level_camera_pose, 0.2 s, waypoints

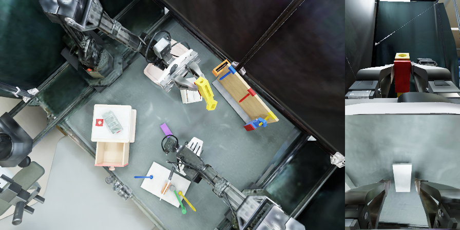R 104 870 -69, 26 95 -14, 50 -1 87, 41. L 81 537 167, 57 -58 -58, -71 1 -70, 24. Camera 885, 0 99 14, 100 0 0
R526718233526595486550499587041 L520634292557442442429501430024

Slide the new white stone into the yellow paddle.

R526718233526596486550500587000 L520634292557442442429500429000
